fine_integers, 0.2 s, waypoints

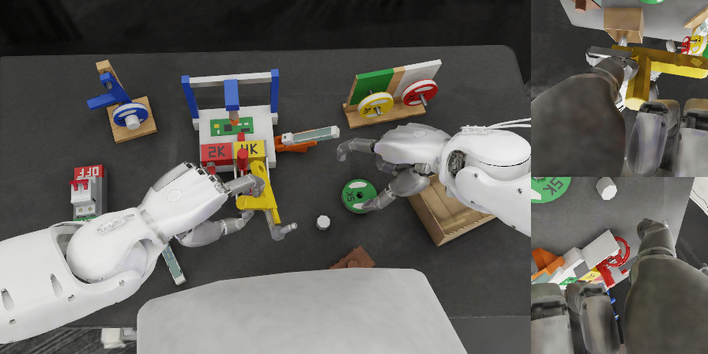R 436 -144 119, -18 48 -86, -94 -35 0, 83, tips -51 -46 202, -50 -144 200, -16 -72 106, 1 -77 95, 21 -84 84. L 372 43 197, 22 -69 -69, 79 -29 54, 17, tips -42 82 195, -41 109 195, -17 71 106, 1 78 96, 18 81 87. Camera 158 26 840, 37 0 -93, -1 -100 0
43569,-14391,11897,-22744,15801,6275,8346,-5096,-4635,20214,-5039,-14387,19985,-1615,-7208,10623,140,-7715,9453,2073,-8421,8413,37170,4267,19668,20300,11603,-2052,1728,-4185,8162,19536,-4138,10855,19539,-1720,7142,10550,59,7804,9642,1835,8090,8656

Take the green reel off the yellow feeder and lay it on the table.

44272,-14234,12976,-19441,16976,8815,8617,-5067,-4710,20224,-5004,-14310,19996,-1615,-7208,10623,140,-7715,9453,2071,-8423,8411,37177,4277,19654,20312,11599,-2056,0,-4192,8140,19546,-4137,10856,19540,-1720,7142,10550,60,7802,9644,1835,8090,8656
